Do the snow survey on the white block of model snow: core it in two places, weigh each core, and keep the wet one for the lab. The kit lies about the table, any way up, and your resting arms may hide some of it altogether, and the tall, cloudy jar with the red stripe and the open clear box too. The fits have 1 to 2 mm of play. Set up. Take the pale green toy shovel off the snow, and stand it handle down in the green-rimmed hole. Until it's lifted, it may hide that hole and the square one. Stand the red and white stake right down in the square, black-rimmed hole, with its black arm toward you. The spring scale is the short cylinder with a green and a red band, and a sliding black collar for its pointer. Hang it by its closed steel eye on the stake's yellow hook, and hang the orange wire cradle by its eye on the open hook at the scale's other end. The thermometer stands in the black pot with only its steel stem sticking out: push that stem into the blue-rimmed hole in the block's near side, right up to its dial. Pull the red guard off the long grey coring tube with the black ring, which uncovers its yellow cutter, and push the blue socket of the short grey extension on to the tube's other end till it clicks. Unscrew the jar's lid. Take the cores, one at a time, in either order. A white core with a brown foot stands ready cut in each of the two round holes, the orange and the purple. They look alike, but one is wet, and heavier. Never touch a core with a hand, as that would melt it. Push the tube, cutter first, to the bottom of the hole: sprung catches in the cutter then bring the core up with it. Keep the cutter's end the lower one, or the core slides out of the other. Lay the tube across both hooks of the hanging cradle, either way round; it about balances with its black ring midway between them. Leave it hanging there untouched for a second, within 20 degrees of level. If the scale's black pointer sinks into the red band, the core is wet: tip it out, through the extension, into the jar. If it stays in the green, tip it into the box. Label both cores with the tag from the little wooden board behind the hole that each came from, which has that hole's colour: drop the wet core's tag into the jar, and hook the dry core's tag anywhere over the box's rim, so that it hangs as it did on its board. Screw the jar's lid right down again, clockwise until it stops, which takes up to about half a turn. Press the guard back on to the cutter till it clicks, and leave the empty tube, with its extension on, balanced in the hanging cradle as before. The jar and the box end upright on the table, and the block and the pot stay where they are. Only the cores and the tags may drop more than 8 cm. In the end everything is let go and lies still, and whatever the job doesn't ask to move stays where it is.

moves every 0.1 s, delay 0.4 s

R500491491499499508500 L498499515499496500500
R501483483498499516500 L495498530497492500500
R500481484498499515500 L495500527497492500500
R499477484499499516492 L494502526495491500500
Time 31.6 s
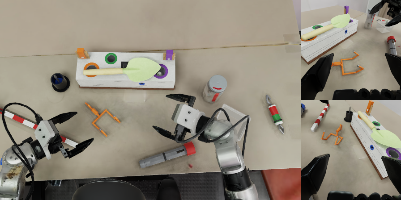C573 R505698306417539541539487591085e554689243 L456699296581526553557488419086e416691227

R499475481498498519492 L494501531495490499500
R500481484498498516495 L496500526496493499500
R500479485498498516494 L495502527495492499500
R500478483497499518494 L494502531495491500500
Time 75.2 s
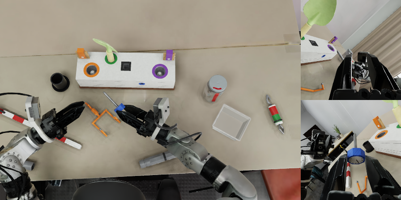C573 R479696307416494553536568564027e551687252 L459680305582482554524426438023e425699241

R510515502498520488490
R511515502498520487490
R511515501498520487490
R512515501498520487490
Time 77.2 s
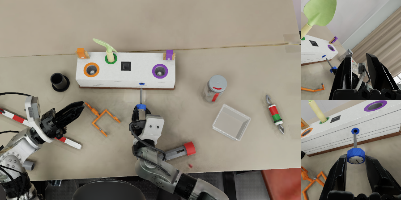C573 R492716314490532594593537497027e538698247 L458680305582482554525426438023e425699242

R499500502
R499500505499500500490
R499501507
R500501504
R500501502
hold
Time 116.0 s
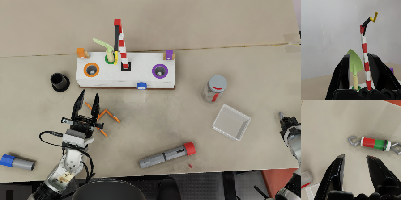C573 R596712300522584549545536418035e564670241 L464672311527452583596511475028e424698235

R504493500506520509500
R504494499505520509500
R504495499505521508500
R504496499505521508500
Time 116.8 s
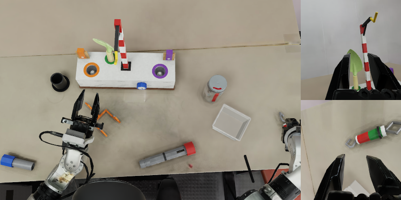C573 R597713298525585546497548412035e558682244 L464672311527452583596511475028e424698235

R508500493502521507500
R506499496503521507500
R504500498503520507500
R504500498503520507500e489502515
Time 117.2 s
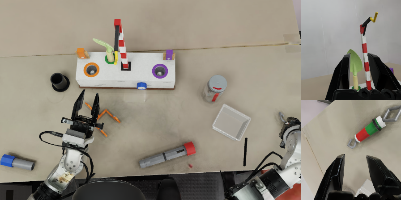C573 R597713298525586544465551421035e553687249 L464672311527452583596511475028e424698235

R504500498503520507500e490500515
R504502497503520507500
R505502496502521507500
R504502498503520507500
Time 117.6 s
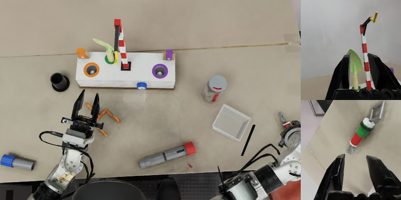C573 R598715297526588541441548435035e550688252 L464672311527452583596511475028e424698235

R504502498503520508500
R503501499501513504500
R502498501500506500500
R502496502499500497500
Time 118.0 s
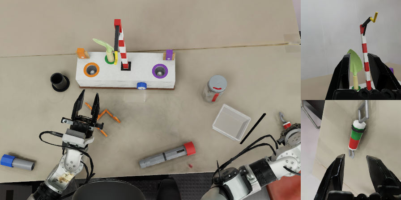C573 R599716296525589538421542455035e548688257 L464672311527452583596511475028e424698235

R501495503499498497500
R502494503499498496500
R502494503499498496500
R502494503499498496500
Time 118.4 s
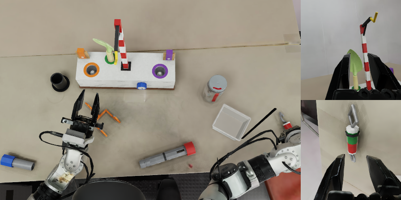C573 R600718295524590536413537466035e547687258 L464672311527452583596511475028e424698235

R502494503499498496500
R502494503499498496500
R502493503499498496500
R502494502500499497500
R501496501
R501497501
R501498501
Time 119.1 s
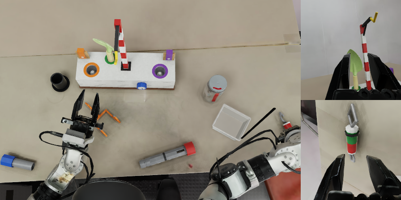C573 R599718295525590536414537466035e547687258 L464672311527452583596511475028e424698235

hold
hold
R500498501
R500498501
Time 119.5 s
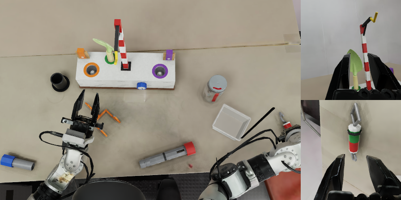C573 R600717296526589536415539466035e547687258 L464672311527452583596511475028e424698235

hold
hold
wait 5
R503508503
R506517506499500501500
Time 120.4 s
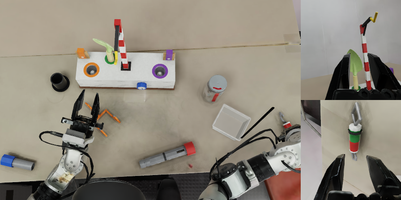C573 R600717296526589536415539465035e547687258 L464672311527452583596511475028e424698235

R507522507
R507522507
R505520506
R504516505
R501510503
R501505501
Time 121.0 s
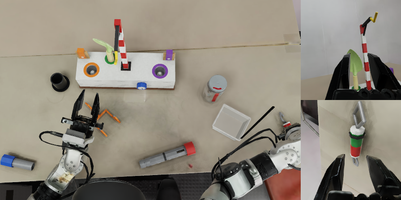C573 R602722298526590536415539465035e549685259 L464672311527452583596511475028e424698235

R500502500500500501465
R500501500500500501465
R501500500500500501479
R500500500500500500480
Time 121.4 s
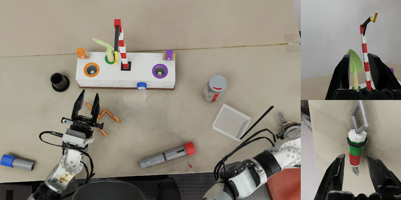C573 R603726299526590536415538465035e551683259 L464672311527452583596511475028e424698235

R500500501500500500480
R500489501
R500480500
R502471500
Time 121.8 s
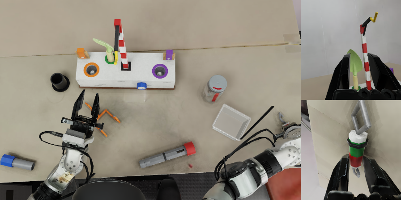C573 R603727299525590535414537464021e551683259 L464672311527452583596511475028e424698235

R501471500
R501481500
R502490499
R502497499
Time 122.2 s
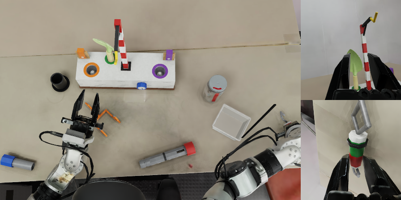C573 R603722299525590535414537464021e551682259 L464672311527452583596511475028e424698235

R501498500
hold
hold
hold
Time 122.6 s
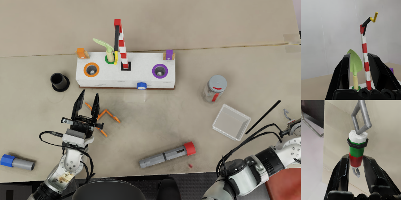C573 R603717299524590535414537464021e550682260 L464672311527452583596511475028e424698235

hold
R495493504500498493490
R490488507499496486490
R487484509498494480490
R489480508498494478490
R487480509497493478490
R486479510498493478490
R485479510498492477490
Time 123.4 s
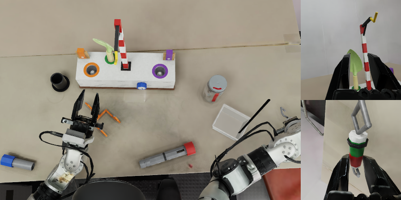C573 R600715301531588536419544461021e546685261 L464672311527452583596511475028e424698235

R484480509498491477490
R482479509498490477490
R481479510498489478490
R480480510498488479490
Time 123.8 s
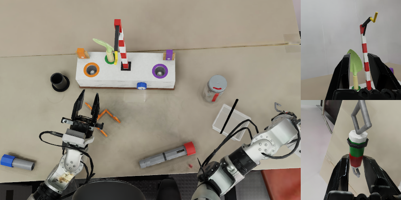C573 R595709304549579537436562454021e539692260 L464672311527452583596511475028e424698235

R480481509498488479490
R478481508499488479490
R478481508499487480490
R477481508499486480490
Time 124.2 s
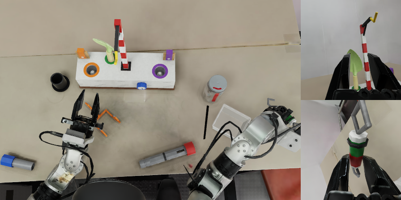C573 R589703307564565542460574446021e534696256 L464672311527452583596511475028e424698235

R477482508499486481490
R475483507498485482490
R475483506498485482490
R475484505498484483490
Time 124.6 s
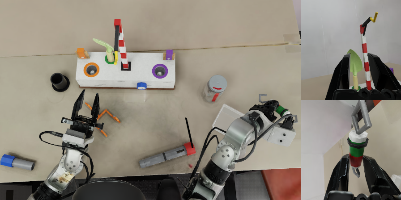C573 R581696310571547552491580440021e531700250 L464672311527452583596511475028e424698235

R475484504499484483490
R475484504499483484490
R474484503499483485490
R474484502499483486490
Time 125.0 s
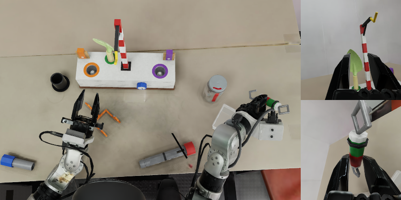C573 R573690312569533565520577439021e532701245 L464672311527452583596511475028e424698235

R473486502499482487490
R473487502498481487490
R473488501498481488490
R473488500498481489490
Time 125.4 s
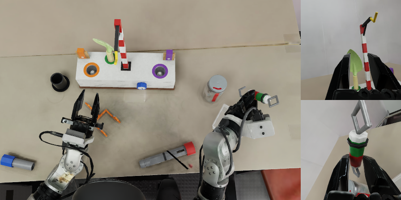C573 R565685313561522576544570444021e534702241 L464672311527452583596511475028e424698235

R473489499498481490490
R473489499498480491490
R473489498497480491490
R474489498497481492490
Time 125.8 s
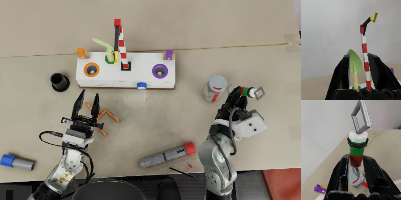C573 R555679314545515588567560456021e540700237 L464672311527452583596511475028e424698235

R474489497497480493490
R475489497498480494490e522482499
R475489497498480494490
R475489497498480495490
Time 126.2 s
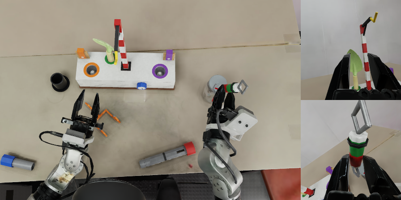C573 R544675315523512596584548474021e546696236 L464672311527452583596511475028e424698235

R475489497498480497490
R476490497498480497490
R476490498497480497490
R476490498497480497490
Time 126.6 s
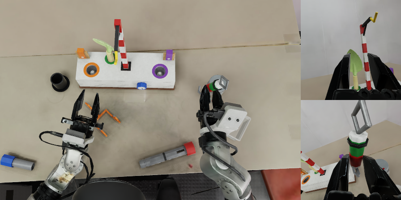C573 R533671314498514599592538496021e554690237 L464672311527452583596511475028e424698235

R477490498497480498490
R476492498497480499490
R476491498497480500490
R476492498497480500490
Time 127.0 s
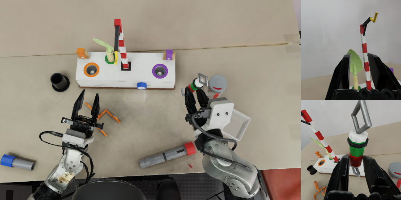C573 R522668312473518595593531521021e559683241 L464672311527452583596511475028e424698235

R476492498497480500490
R477493499497480500490e501483516
R477493499497480500490e498484518
R479494501497481501490
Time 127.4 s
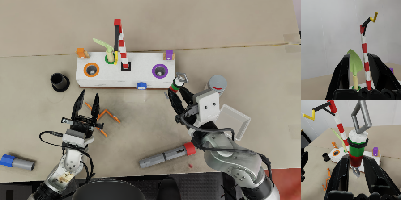C573 R511665311449523583585527544021e561677246 L464672311527452583596511475028e424698235

R478493502498482501490
R479494502498482501490
R478494502499482501490
R478495503499481501490
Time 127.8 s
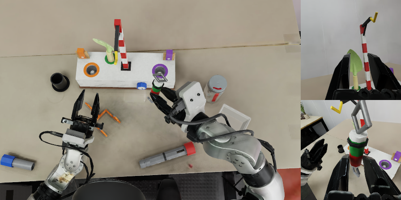C573 R500664309429527565571526566021e560671253 L464672311527452583596511475028e424698235

R477495504499481501490
R487495505499488501490
R489496506500490502490
R489494506501490503490
